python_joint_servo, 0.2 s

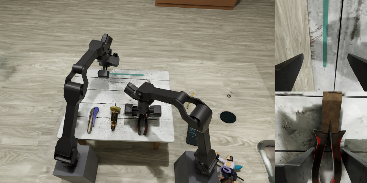R joints 51 117 84 -57 0 51, 236 -20 311, -1 -1 -100, 0 -100 1, 40. L joints -12 138 128 -64 -4 78, 527 212 366, 29 1 -96, -96 -1 -29, 79. Camera -174 7 1140, 57 1 -82, 5 -100 2
right.servo_j([0.887, 2.039, 1.457, -0.997, -0.002, 0.884])
right.gripper.move(0.040)
left.servo_j([-0.208, 2.406, 2.237, -1.113, -0.068, 1.366])
left.gripper.move(0.079)

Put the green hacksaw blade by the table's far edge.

right.servo_j([0.887, 2.044, 1.455, -0.990, -0.005, 0.881])
right.gripper.move(0.000)
